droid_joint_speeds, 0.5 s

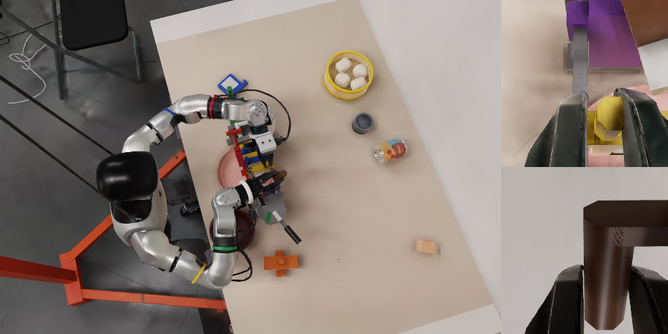R joints -77 -49 48 -24 -78 -21 68, 381 -28 252, 96 23 -18, -23 97 5, 17. L joints -87 47 -58 36 -42 21 -74, 368 40 172, 4 -75 -66, -100 -6 0, 12. Camera 224 -340 1413, 7 29 -95, 97 -24 0

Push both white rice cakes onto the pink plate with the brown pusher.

[0.27, 0.05, 0.12, -0.02, -0.31, 0.15, -0.09, 1.00, 0.00, 0.00, 0.00, 0.00, 0.00, 0.00, 0.00, 1.00]
